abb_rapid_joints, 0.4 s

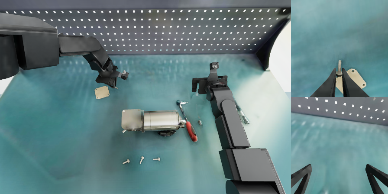R joints -6 8 1 -87 0 -1 35, 610 -265 75, 85 -9 -52, -2 -99 14, 99. L joints 73 -24 -112 55 32 -55 -15, 596 186 47, -6 -14 -99, -96 29 2, 11. Torso joints 12. Base. Camera 217 26 578, 51 0 -86, -1 -100 0
T_ROB_R: MoveAbsJ [-5.8,8.2,0.6,-87.3,-0.1,-0.7,34.7], vmax, fine, tool0;
T_ROB_R: g_MoveTo 98.9;
T_ROB_L: MoveAbsJ [73.0,-24.5,-111.8,55.0,32.1,-55.1,-15.4], vmax, fine, tool0;
T_ROB_L: g_MoveTo 10.6;
Set_torso [12.3];
Set_base [0.0,0.0,0.0];

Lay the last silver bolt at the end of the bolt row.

T_ROB_R: g_MoveTo 99.6;
T_ROB_L: MoveAbsJ [76.6,-33.1,-105.6,79.6,54.2,-45.3,-44.6], vmax, fine, tool0;
T_ROB_L: g_MoveTo 0.0;
